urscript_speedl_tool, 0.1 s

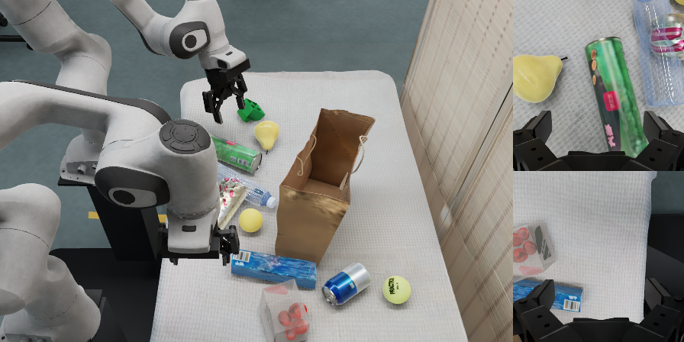R -106 818 490, -2 100 -1, -100 -2 1, 85. L -74 964 1055, 21 94 -28, -65 -8 -75, 85. Camera 1108, 0 75 66, 100 0 0

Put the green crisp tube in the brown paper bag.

speedl(in_tool([0.000, 0.000, 0.000, 0.00, 0.00, 0.00]), a=5) # right
rq_move(0) # right
speedl(in_tool([-0.045, 0.038, 0.056, -0.02, 0.19, -0.40]), a=5) # left
rq_move(0) # left
